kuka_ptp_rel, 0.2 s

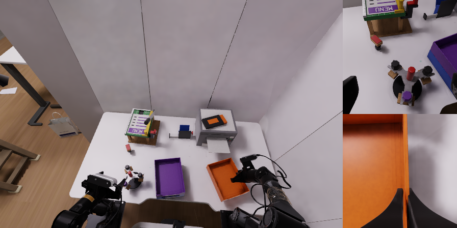R joints -23 73 -26 20 33 -59, 215 -342 86, 32 12 -94, 36 -93 1, 3. L joints -7 1 -29 -7 67 5, 97 268 254, 79 -20 -58, -22 -97 3, 100. Camera -99 12 972, 62 4 -79, 8 -100 2

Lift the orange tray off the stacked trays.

R: PTP_REL {A1 0.05, A2 5.45, A3 2.91, A4 8.58, A5 -7.27, A6 -9.31}
R: GRIP(0.0)
